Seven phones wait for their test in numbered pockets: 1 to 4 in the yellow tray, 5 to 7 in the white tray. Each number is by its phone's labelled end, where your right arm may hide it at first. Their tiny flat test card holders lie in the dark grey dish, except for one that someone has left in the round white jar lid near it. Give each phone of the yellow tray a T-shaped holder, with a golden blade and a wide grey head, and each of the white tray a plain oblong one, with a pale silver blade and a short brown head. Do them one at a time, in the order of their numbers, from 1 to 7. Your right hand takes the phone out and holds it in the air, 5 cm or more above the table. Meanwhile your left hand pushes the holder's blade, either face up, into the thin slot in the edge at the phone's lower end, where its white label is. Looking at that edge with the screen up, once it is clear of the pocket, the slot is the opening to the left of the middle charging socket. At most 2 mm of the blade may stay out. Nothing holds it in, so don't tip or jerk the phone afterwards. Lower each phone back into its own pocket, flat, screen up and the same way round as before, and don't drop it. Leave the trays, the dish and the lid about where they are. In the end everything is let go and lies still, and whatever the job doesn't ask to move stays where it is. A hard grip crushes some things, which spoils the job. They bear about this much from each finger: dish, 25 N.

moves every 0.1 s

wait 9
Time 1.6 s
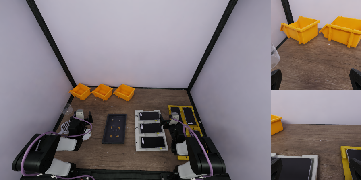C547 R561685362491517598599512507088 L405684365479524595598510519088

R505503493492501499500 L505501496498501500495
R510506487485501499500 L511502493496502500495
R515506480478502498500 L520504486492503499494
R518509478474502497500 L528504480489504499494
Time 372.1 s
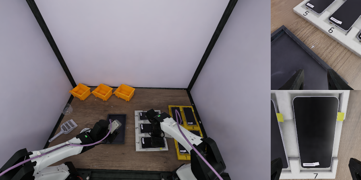C547 R533694321498600493496493400088 L474688337553567552566506425030

done
